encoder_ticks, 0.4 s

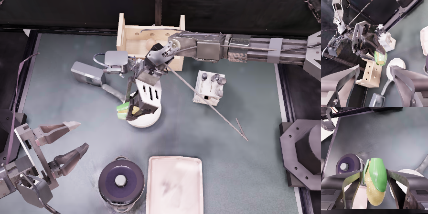R joints -16 18 -1 36 51 -36, 51 59 171, -34 53 -78, 94 14 -31, 42. L joints -50 -11 52 82 78 -74, -41 152 230, 60 -77 -20, -53 -20 -83, 53. Camera -248 -18 823, 43 0 -90, 3 -100 2
1866,2252,2037,2455,2633,1643,42,1474,1924,2643,2979,2940,1210,53

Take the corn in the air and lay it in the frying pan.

1801,2308,2192,2602,2413,1216,31,1462,1901,2660,2975,2935,1227,54
